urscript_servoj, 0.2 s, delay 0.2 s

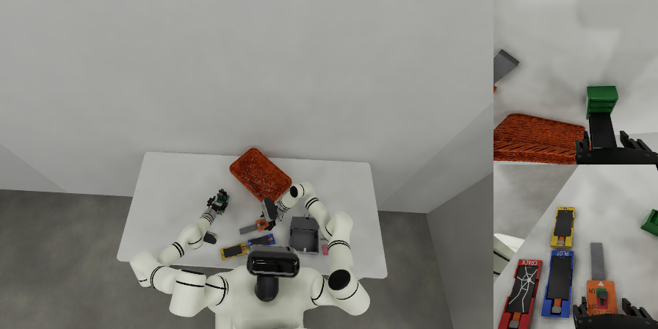R joints 62 108 -120 -41 80 71 -84, 349 -22 38, -12 41 -91, 96 29 0, 60. L joints -15 -89 137 91 5 -27 -243, 441 199 84, 74 -22 -64, 28 96 0, 53. Camera -90 48 1405, 48 1 -87, 0 -100 -1
servoj([1.0895, 1.8851, -2.0927, -0.7205, 1.3895, 1.2462, -1.4716]) # right
rq_move(5) # right
servoj([-0.2622, -1.5581, 2.3922, 1.5855, 0.0913, -0.4799, -4.2458]) # left
rq_move(33) # left

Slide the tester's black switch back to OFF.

servoj([1.0909, 1.7564, -2.0701, -0.9770, 1.3993, 1.3664, -1.1635]) # right
rq_move(36) # right
servoj([-0.2386, -1.5368, 2.3928, 1.6294, 0.0904, -0.4980, -4.2428]) # left
rq_move(30) # left
